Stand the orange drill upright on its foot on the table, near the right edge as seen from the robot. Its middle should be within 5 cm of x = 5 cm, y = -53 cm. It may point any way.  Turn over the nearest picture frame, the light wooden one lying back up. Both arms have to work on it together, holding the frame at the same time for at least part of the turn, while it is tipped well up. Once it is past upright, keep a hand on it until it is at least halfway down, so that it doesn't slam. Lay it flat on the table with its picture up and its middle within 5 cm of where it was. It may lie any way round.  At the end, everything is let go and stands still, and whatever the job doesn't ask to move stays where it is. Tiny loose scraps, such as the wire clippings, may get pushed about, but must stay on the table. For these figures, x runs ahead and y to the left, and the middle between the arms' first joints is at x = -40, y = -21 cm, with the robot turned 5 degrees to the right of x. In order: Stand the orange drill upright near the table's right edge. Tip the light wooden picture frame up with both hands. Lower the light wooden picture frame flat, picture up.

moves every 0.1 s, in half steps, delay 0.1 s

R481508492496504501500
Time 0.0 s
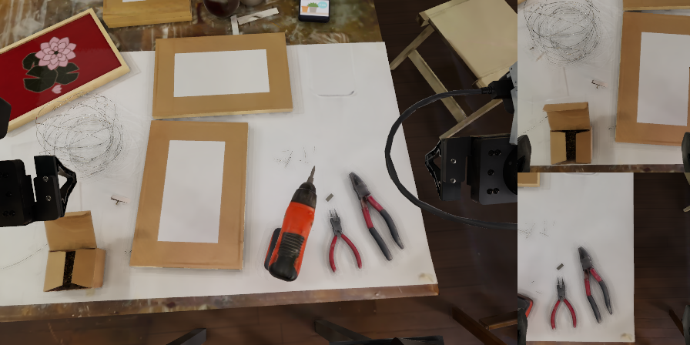C570 R564598292495587549599501510098 L427600284498588547600499506098

R461516483493508503500
R441526472489514504495
R435532462487522503495
R436530459487528503500
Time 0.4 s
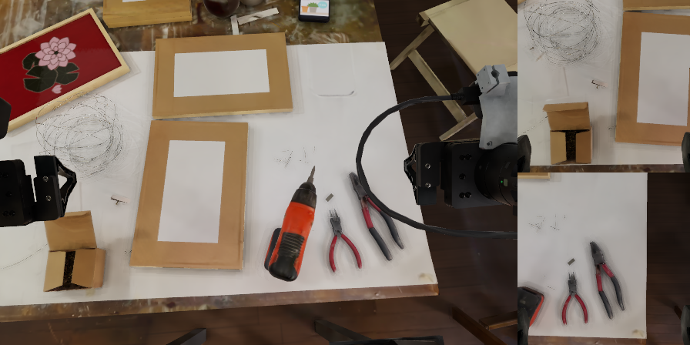C570 R555601290493589545599502511095 L427600284498588547600499506098

R440530459485532503500
R441532462487534501500
R441532464487534501500
R440536466487536501493
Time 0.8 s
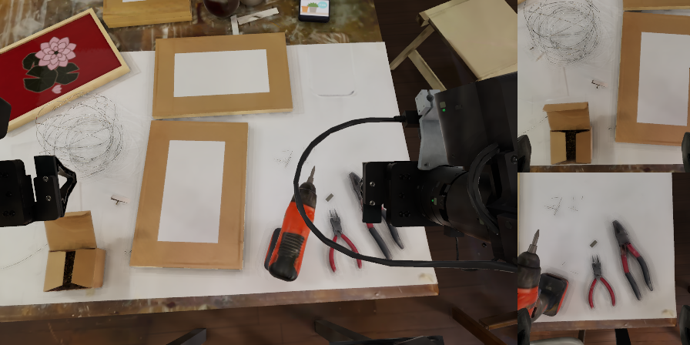C570 R542606284495592538600504503094 L427600284498588547600499506098

R442536468485536501493
R439540470485536501500
R437540469485536501500
R437538469485534501500
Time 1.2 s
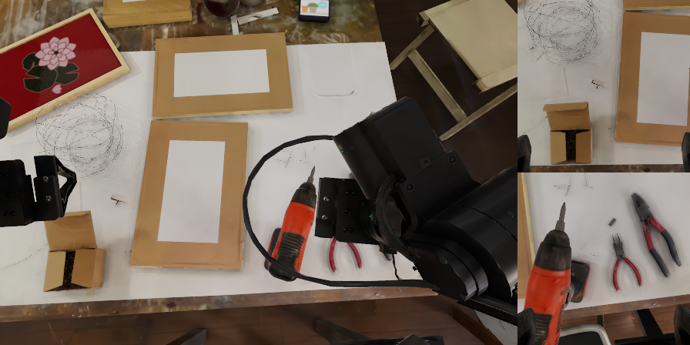C570 R530610278497595531600505492087 L427600284498588547600499506098

R441536470487532501500
R461526481492526500500
R469520483494524501494
R471518483494520499494
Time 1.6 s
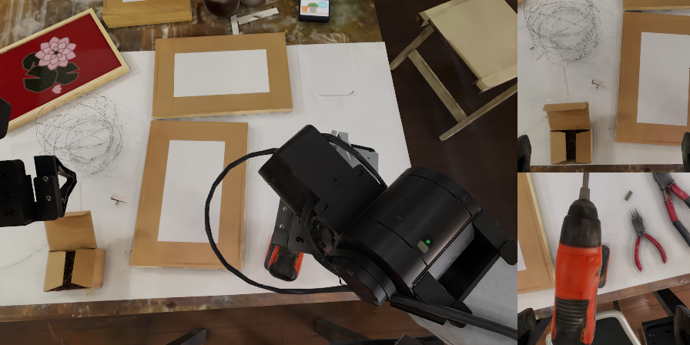C570 R520615274499597524598506481085 L427600284498588547600499506098

R469518485494516499500
R472514487494514499500
R478510491496512499500
R479506491498510502500
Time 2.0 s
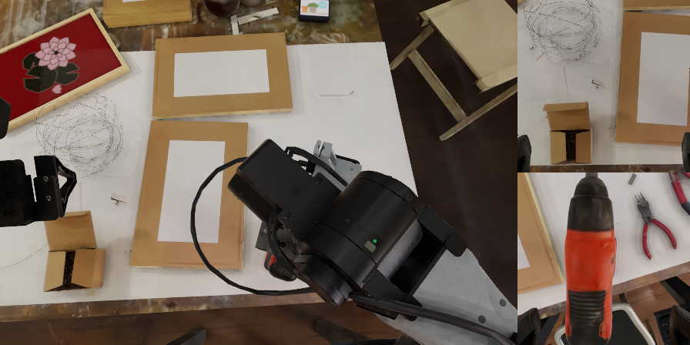C570 R515619271502598521597504474081 L427600284498588547600499506098

R481502494500508502500
R481500492498508502500
R479502491498506502500
R479502493498506502500
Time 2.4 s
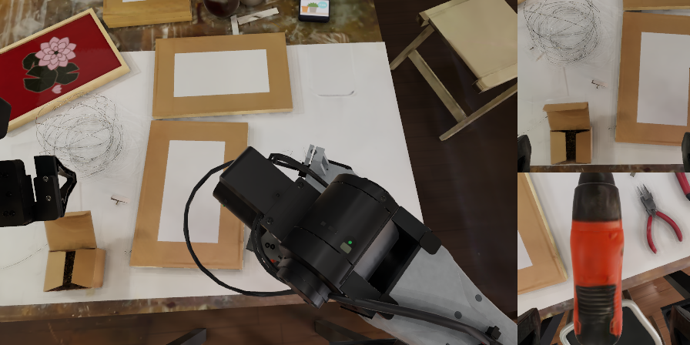C570 R513620270502598519596504471081 L427600284498588547600499506098

R485500494
R490498498
R492496498
R494496499
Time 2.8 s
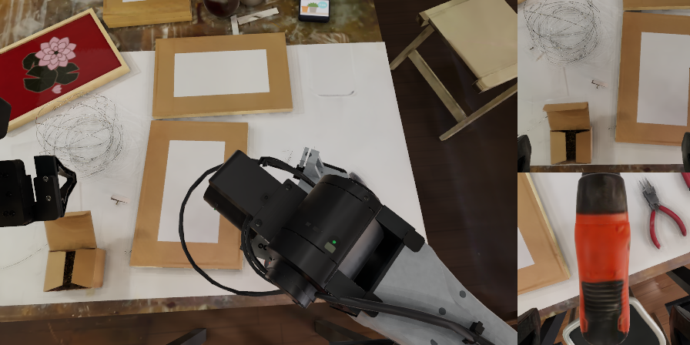C570 R511620270503598518595503469081 L427600284498588547600499506098

R494496499
R494496499
R494496499
R497498497
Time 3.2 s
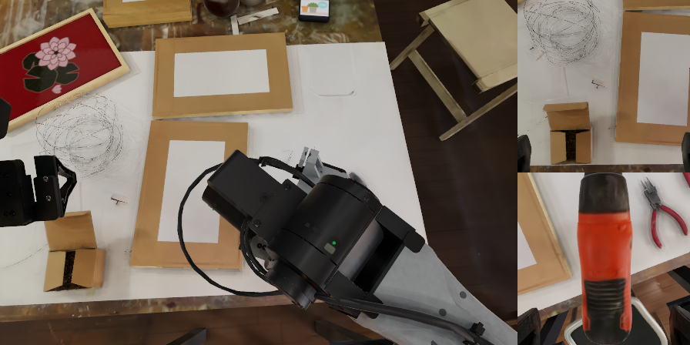C570 R511620269502598519595504469081 L427600284498588547600499506098

hold
hold
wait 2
R503530505
R504556509498500500500
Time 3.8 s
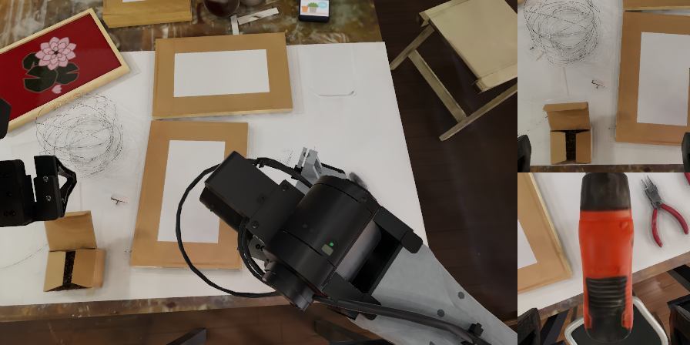C570 R510620269502598518595504468081 L427600284498588547600499506098

R511572507495500495500
R516550502495500495500
R518542504
R517540508
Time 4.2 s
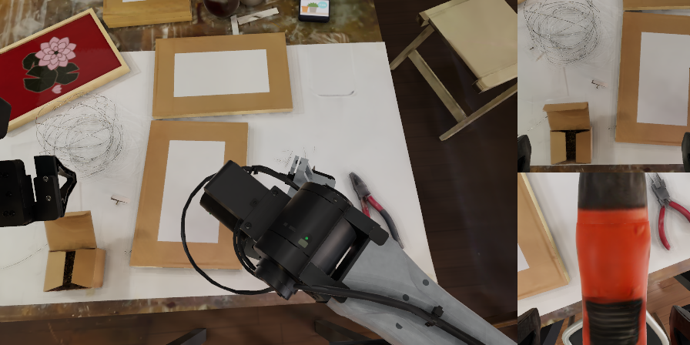C570 R509629270503598517595503468081 L427600284498588547600499506098

R519540506
R518532504
R518526504498500498500
R516522504
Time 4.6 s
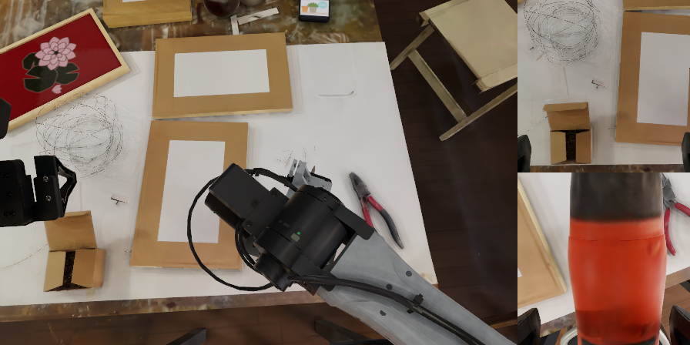C570 R510635271504599516595502468081 L427600284498588547600499506098

R516522504
R516524504
R518524504
R516520504
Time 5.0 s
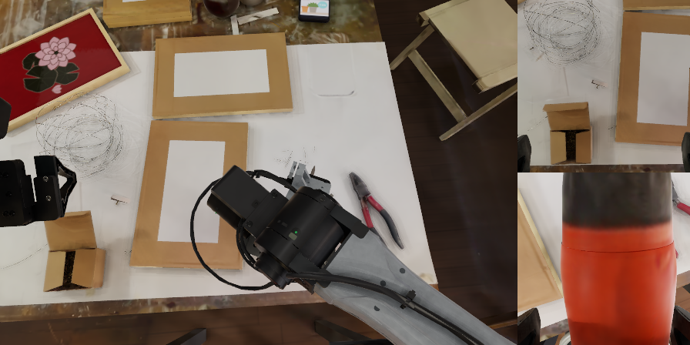C570 R510638271504599516595501468081 L427600284498588547600499506098

R516514502
R514510501
R514508501
R514508501
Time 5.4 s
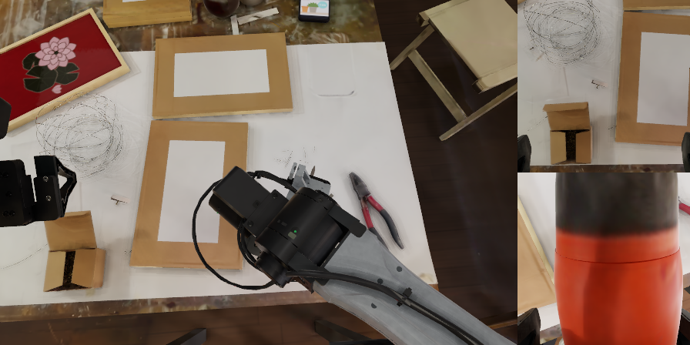C570 R510639271504599516595501468081 L427600284498588547600499506098

R514508501
R512504501
R506498501
hold
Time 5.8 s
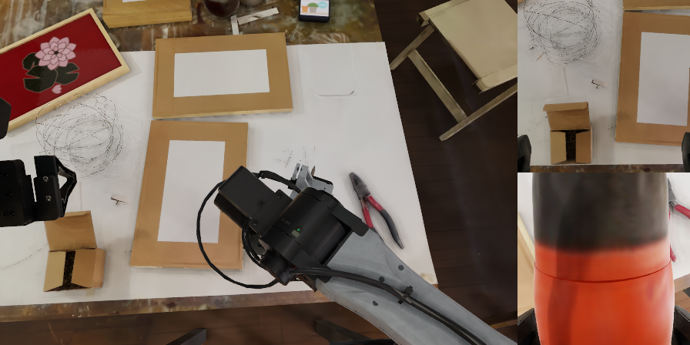C570 R512640272505599516595500468081 L427600284498588547600499506098

hold
hold
hold
R500500500498500500460
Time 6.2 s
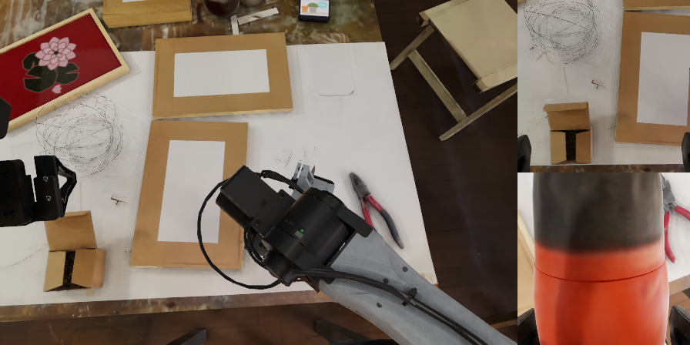C570 R512640272505599516595501468081 L427600284498588547600499506098

R500500500498500500460
R500500500498500500460
R500500500500500500460
R500500500500500500460
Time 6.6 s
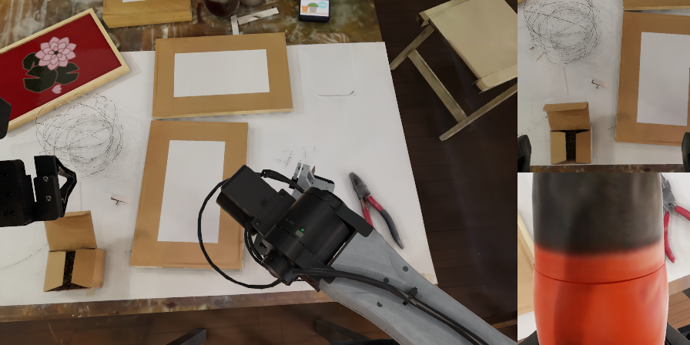C570 R512640272504599516595501468046 L427600284498588547600499506098

R500500500500500500460
R500482500
R500464500
R498428502
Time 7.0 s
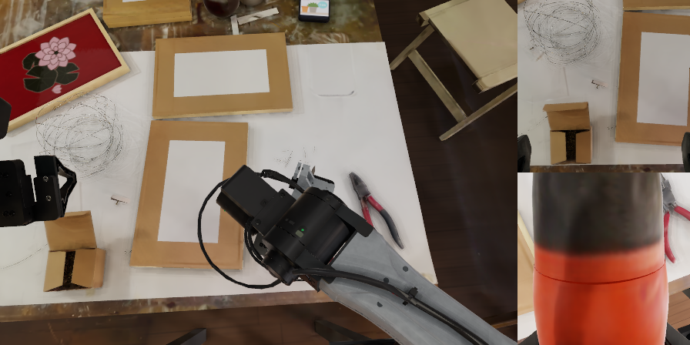C570 R512640271505599515595500468046 L427600284498588547600499506098

R492392508
R480402526514500509490
R476430533520500513490
R486464526515500507490
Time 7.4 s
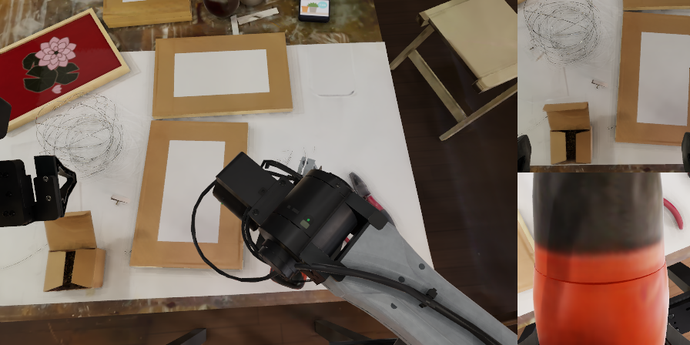C570 R513631269507599509595496468046 L427600284498588547600499506098

R494474519511500505490
R494472519511500505490
R494470517513500505490
R494474517514500503490
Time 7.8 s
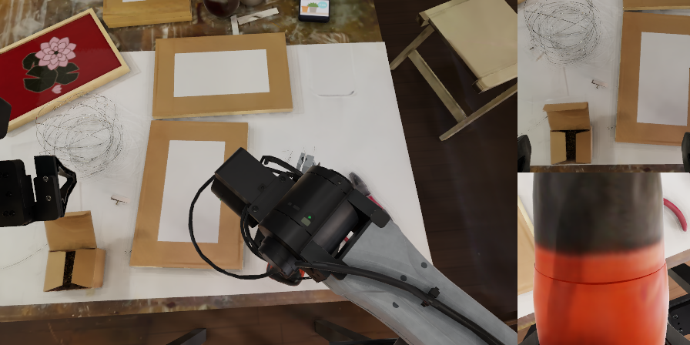C570 R512629270505599510595498468046 L427600284498588547600499506098

R499480512510500500490
R502488509508500500490
R501492504
R502496500
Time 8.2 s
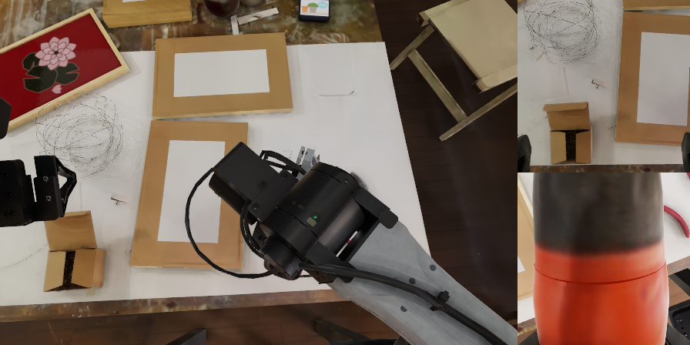C570 R512627272505599514595500468046 L427600284498588547600499506098

R500496500
R500496500
R500496498
R500496498
R513496515
R525496532500500502490
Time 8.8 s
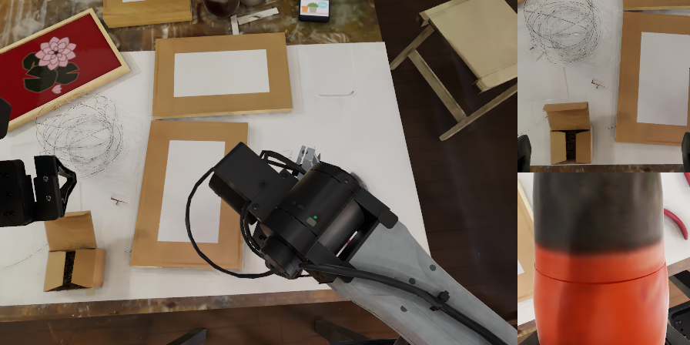C570 R512627272505599515595500468046 L427600284498588547600499506098

R541496555500496502490
R548496568500492502490
R544500568498488502490
R540506569496484501490
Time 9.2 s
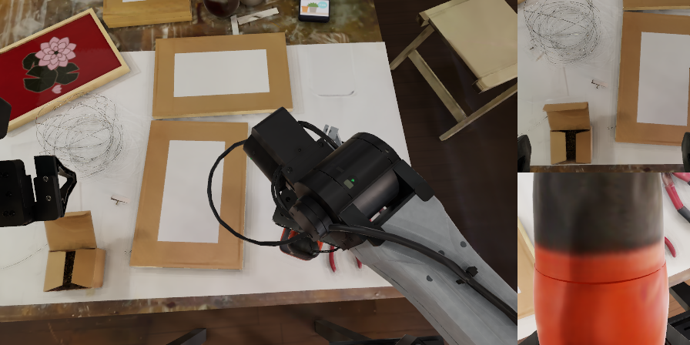C570 R520625280505599516594500466046 L427600284498588547600499506098

R537512570494482501490
R535516570493480503490
R537514570493480503490
R537512572493480505490
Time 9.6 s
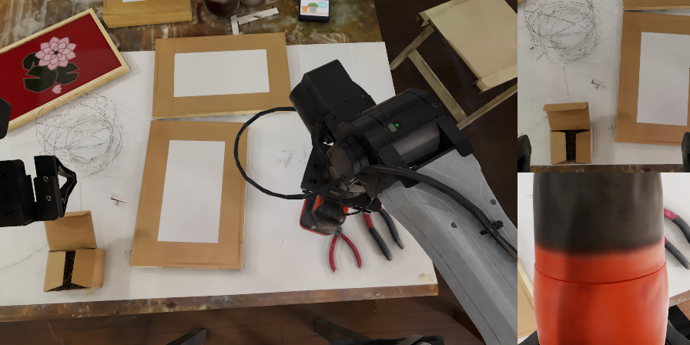C570 R529625291506599515595499469046 L427600284498588547600499506098

R535512572495480505490
R537514572495478505490
R537514572495478505490
R535514572496478507490
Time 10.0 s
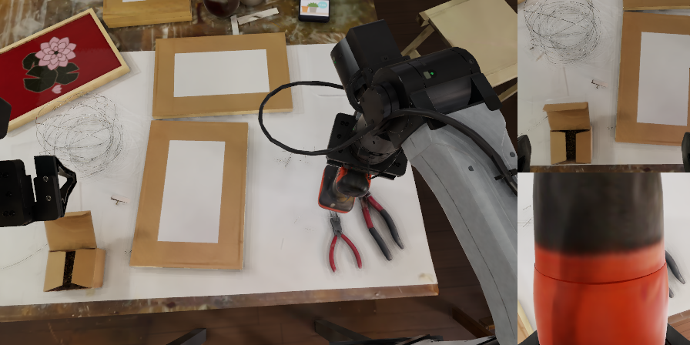C570 R537625303506599515597498475046 L427600284498588547600499506098

R537514572496478507490
R537514572496478507490
R535514572496478507490
R536516568494478507490
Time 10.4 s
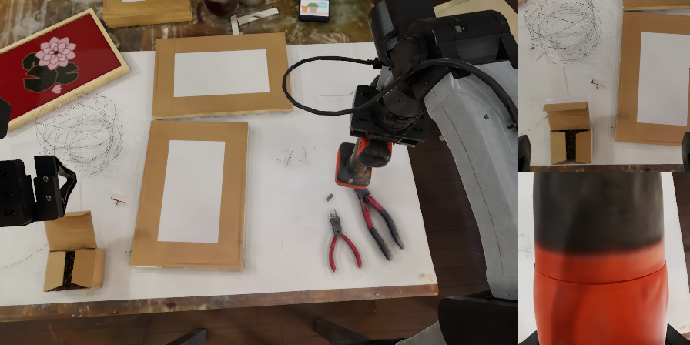C570 R546626315505599515598498481046 L427600284498588547600499506098

R536516568496478509490
R535514570496478509490
R535516572500476510490
R537520572502474509490
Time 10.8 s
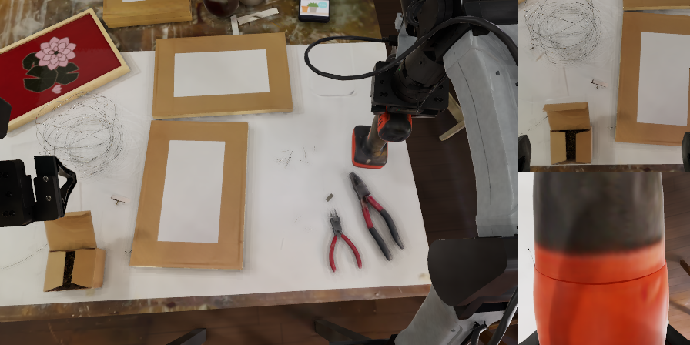C570 R554626326505599513599497489046 L427600284498588547600499506098

R519520552502478511490
R518528547500480510490
R516532545500482510490
R511530542501484513490
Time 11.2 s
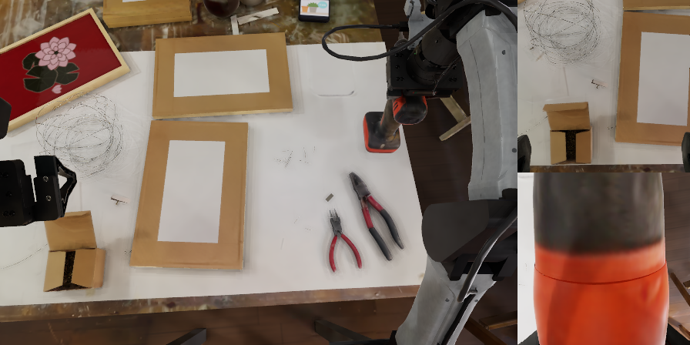C570 R561629335504599515600496497046 L427600284498588547600499506098

R507540530497490512490
R499542520495492511490
R494542519495494513490
R492538519497496512490
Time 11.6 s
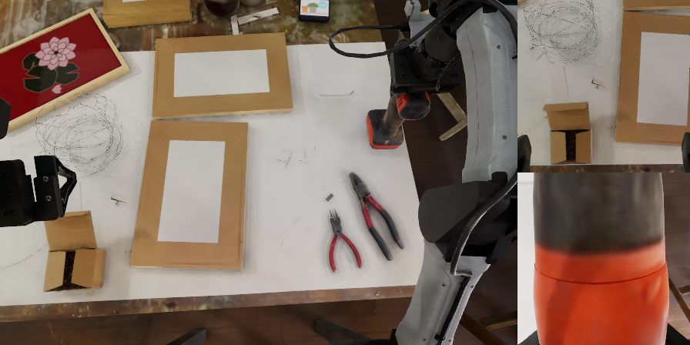C570 R564634338504599513600496501046 L427600284498588547600499506098

R491534514499498512490
R490530508499498512490
R488534499497498512490
R488530491495498513490
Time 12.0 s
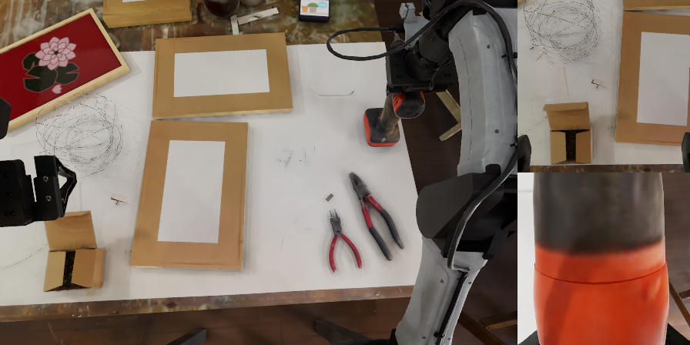C570 R564638341503599513600496501046 L427600284498588547600499506098

R488520491499498512490
R486522491497498512490
R486522491497498512490
R487522493497498512490
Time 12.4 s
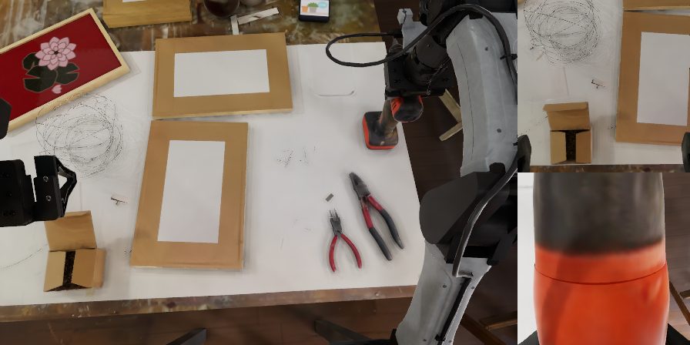C570 R564640341504599513600496501046 L427600284498588547600499506098

R487522493495498513490
R487522493495498513490
R487522495495498513490
R487522495495498513490
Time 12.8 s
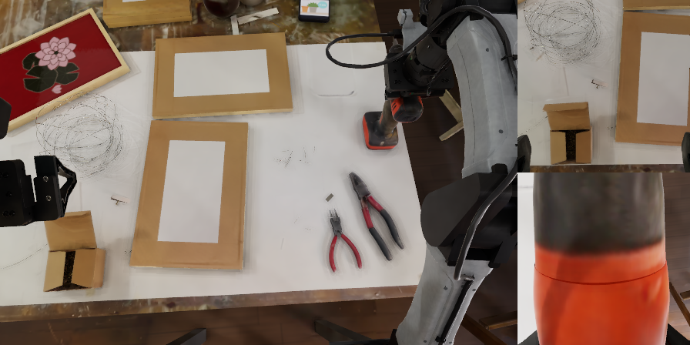C570 R565640340503599514600496501046 L427600284498588547600499506098

R487520495495498511490
R487520495494498509490
R485520494494498507490
R484518496494498507490
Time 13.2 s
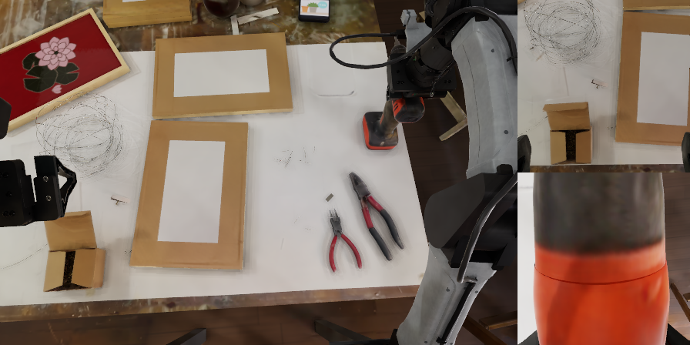C570 R565640340501599514600498501046 L427600284498588547600499506098

R489518495495498505490
R486518497495498505490
R488518497495498505490
R488516497495498505534
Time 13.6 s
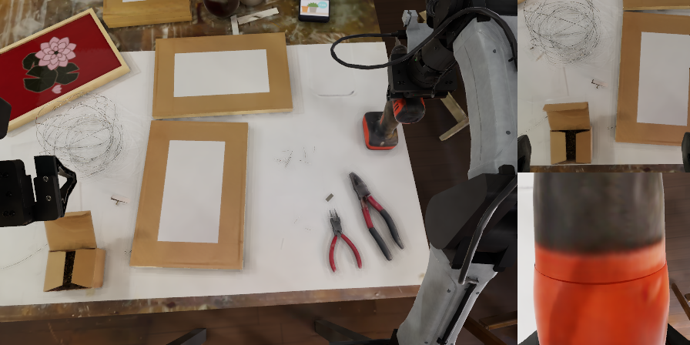C570 R565640340501599515600499501046 L427600284498588547600499506098

R488516497495498505534
R490516498495498503526
R502512498
R510510500497500493500
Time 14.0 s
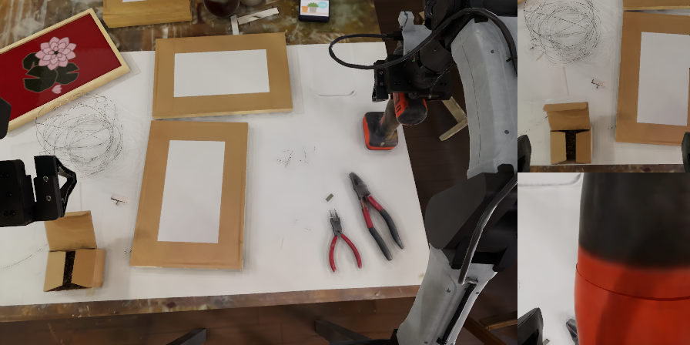C570 R562641340495599514600505502078 L427600284498588547600499506098

R512508501498502491500
R512484501504502493500
R512462503510502492500
R508432500516502493500
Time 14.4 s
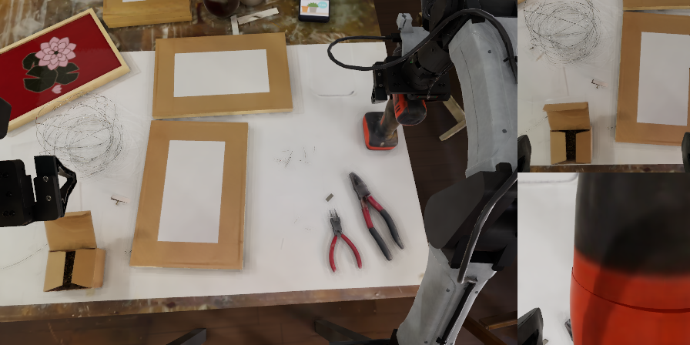C570 R563641340496599513600504502078 L427600284498588547600499506098

R507402497524500493500
R507380497530500495500
R497368479531502497500
R488364462529502500500
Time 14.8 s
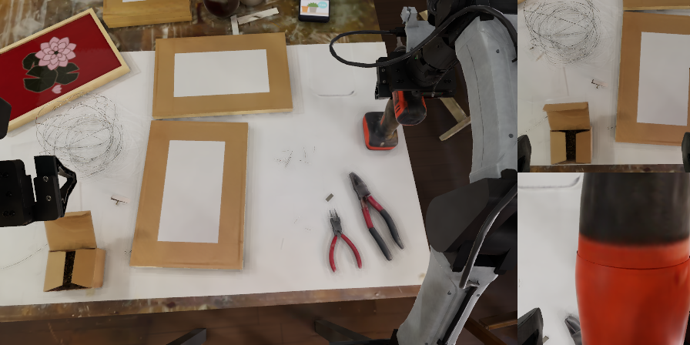C570 R563638339497599516600503502078 L427600284498588547600499506098

R485384458522502501500
R467424445513502507500
R453456438504504511500
R439468433501504515500
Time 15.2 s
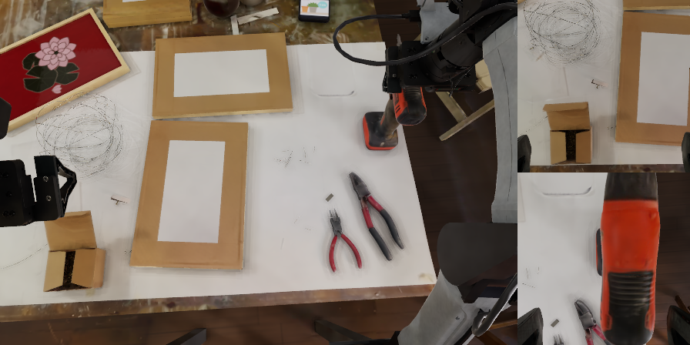C570 R560623333497597525600503504078 L427600284498588547600499506098

R451464454505506513500
R454466450507508514489
R454474442507508516489
R444480430504506517495
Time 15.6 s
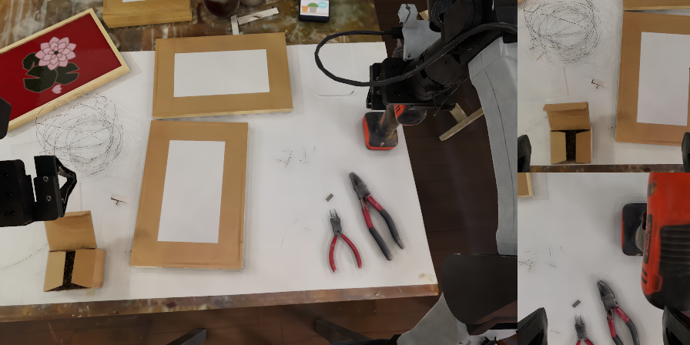C570 R551623325491597522600508504070 L427600284498588547600499506098

R457474447505506515500
R461484448505508515489 L504512499499502496500
R462500444505508515489 L507524495496502491500
R454512430502506517494 L512534494494504488500
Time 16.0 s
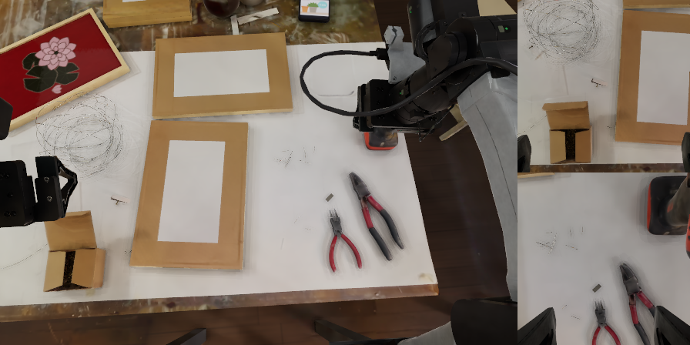C570 R544625316485597521599514503060 L427601283499589546600498506098

R465496447503506513500 L511520498500504490500
R468502450503506513489 L513530495501506486491
R466514451503508515490 L516542491500508482491
R461526438500506516495 L522556486497510477495
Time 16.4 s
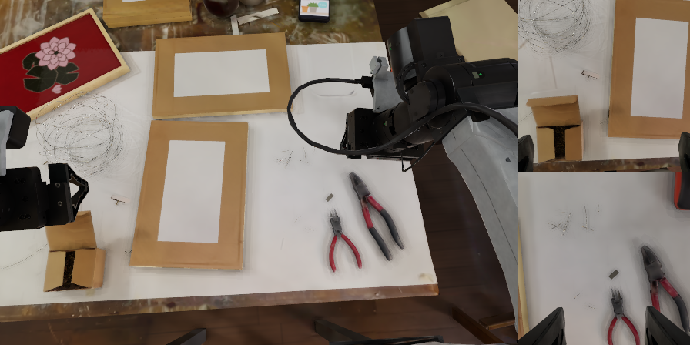C570 R538630308480596520598519503048 L429609283505591541600492505092

R470510452501506513500 L520536492500508482500
R471512454503506513490 L522536495502510482493
R467520456505508513490 L522540495504508482493
R464534442501506515495 L523554491501508480500
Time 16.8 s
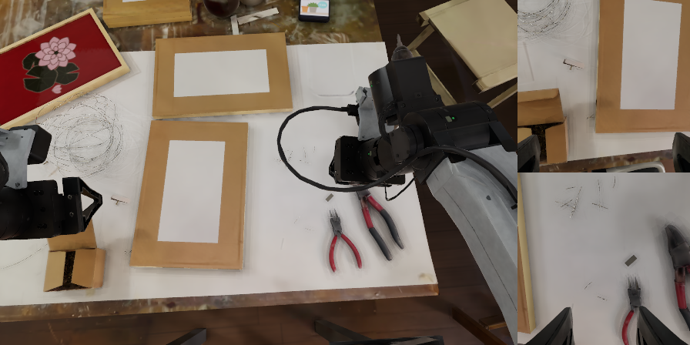C570 R533637300476595519597524502039 L431618281515592537598483503085

R473518457499506512500 L518536494502508484500
R472520461499508512489 L517536496503508486493
R466528461503508513490 L517544498505508487493
R460538450501506515500 L520558492502506484500
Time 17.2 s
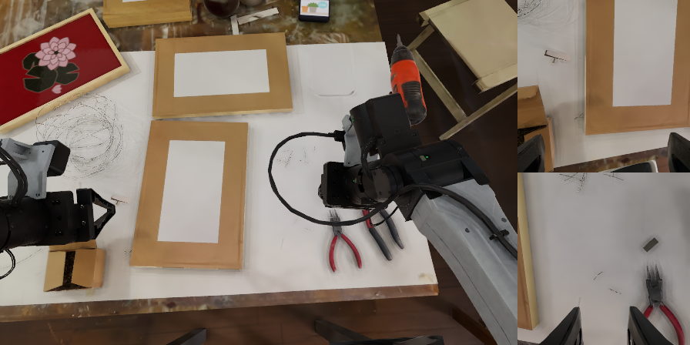C570 R528645293472594518596528502028 L433628280523591533597475501079

R472522461499506512500 L516536493503504488500
R471522467500508510489 L515534495505504489493
R462528471502508511489 L515542499506504491493
R456542461500506510495 L515558495503504488500
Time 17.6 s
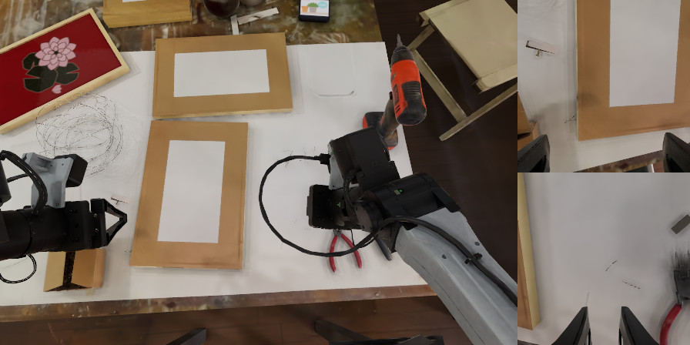C570 R522653286468593517595533502018 L435637279528591531595470500072

R470526469498508508500 L513538495502504490500
R467524474498510508491 L513538497504504493494
R453526481502510509491 L512548503506504493494
R444538475501508506500 L515564497502502492500
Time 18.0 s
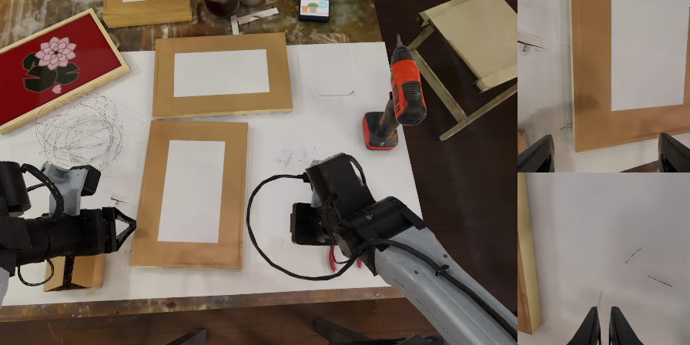C570 R515660281464592516593536502006 L437646278531590531595468499067

R466530480497510503500 L515546497501502494500
R468530488496512499496 L515546497499502494500
R463524500498512500500 L512546501
R457522500498510498500 L515552499499502494500
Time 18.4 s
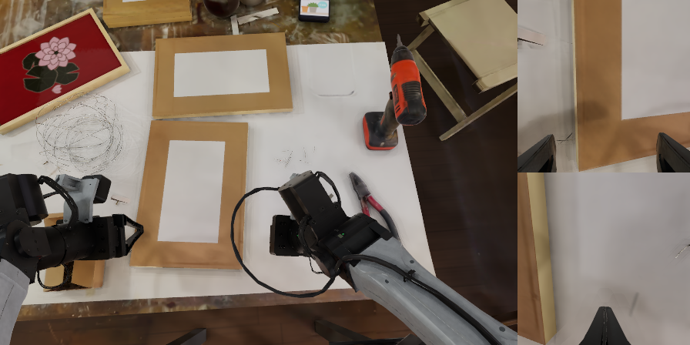C570 R506666278461591515592539502000 L437655278531589532595467499066

R469516503500510498500 L517544498499502494500
R471506512502510500500 L517536498499502494500
R474498517504510501500 L515528499
R476496517504510501500 L513524499
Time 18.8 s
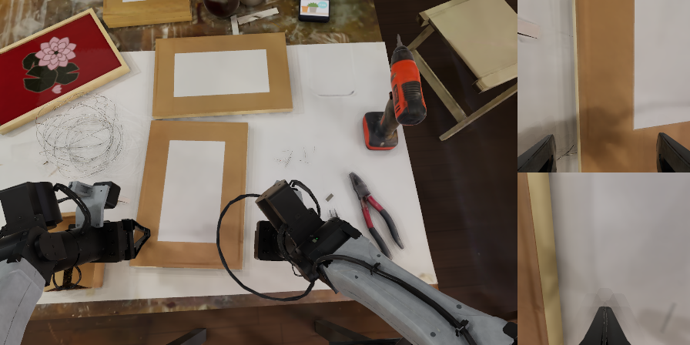C570 R501672276463592513593537501000 L438663278532590531594467498066

R472488522507508504500 L512522501
R474484525509508504500 L514520501
R474484523507508504500 L514518501
R474486523508506502500 L513518499
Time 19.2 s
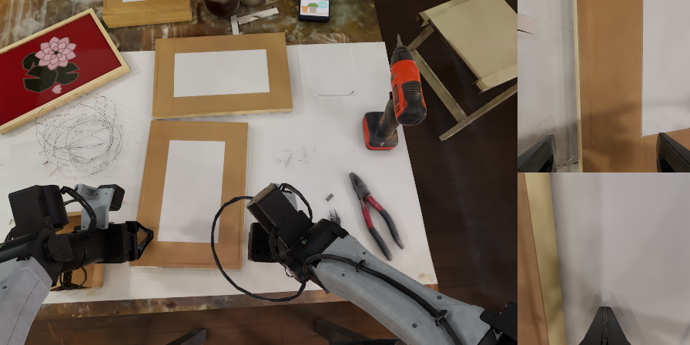C570 R498674275463592513593537500000 L438666278532590531594467498066

R474484523507506504500 L512516501
R480482524507506504500 L510510500
R487482522507506504500 L510506500
R489482522507506504500 L510502500
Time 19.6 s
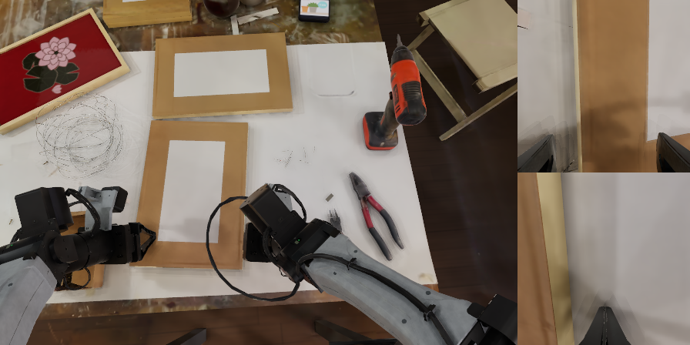C570 R496674275463592513593537500000 L439668278532590531594467498066

R489482520508506502500 L510502502
R490482518506506501500 L510500502
R489482520508506502500 L510500502
R492484517505504503500 L508500500
